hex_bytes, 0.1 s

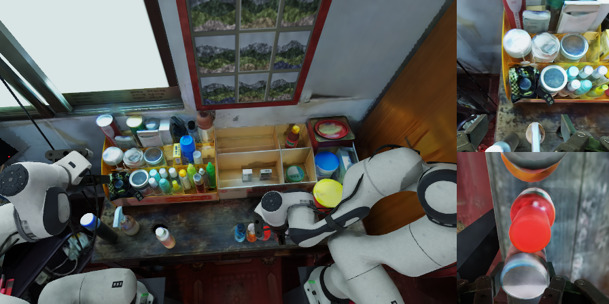R 210 1117 317, 24 97 0, -6 1 100, 55. L -477 792 406, -2 89 45, 100 -1 7, 88. Camera 1179, -1 83 55, 100 2 0

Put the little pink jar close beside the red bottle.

80780580B800800800D69800800800800800800000
